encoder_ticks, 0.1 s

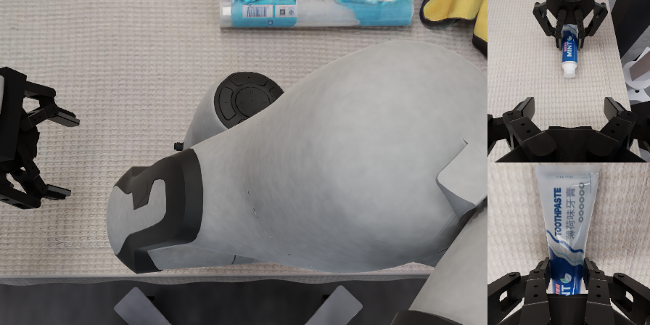R joints 29 16 19 -153 41 176 52, 300 57 27, 0 21 -98, -100 1 0, 35. L joints -12 -18 25 -168 -38 139 88, 303 218 126, 0 -53 -85, -100 1 0, 85. Camera 108 -12 851, 26 1 -96, 4 -100 0
2381,2230,2269,310,2512,4047,2645,35,1908,1842,2331,133,1621,3625,3046,85

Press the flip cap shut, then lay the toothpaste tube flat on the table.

2379,2236,2269,313,2512,4049,2643,0,1908,1842,2331,132,1621,3626,3046,85
